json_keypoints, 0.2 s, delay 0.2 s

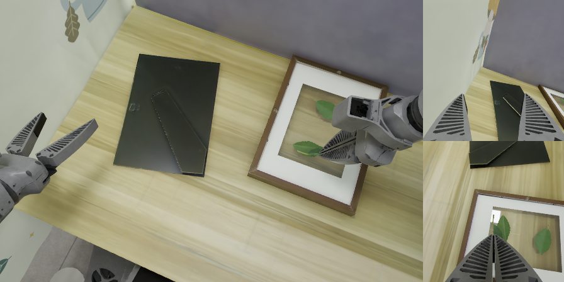R 519 -236 88, -6 32 -95, 98 17 0, 0. L 352 261 156, 92 0 -39, 13 -94 32, 119. Camera 190 -117 831, 33 14 -93, 40 -92 0
{"right": {"points": [526.2, -274.0, 201.4, 509.6, -237.9, 87.8, 529.3, -234.4, 87.8]}, "left": {"points": [241.4, 260.5, 202.6, 361.2, 195.4, 177.9, 342.7, 325.6, 134.0]}}

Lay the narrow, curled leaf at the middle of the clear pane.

{"right": {"points": [573.3, -266.9, 191.2, 560.7, -229.7, 77.4, 580.7, -228.5, 77.3]}}
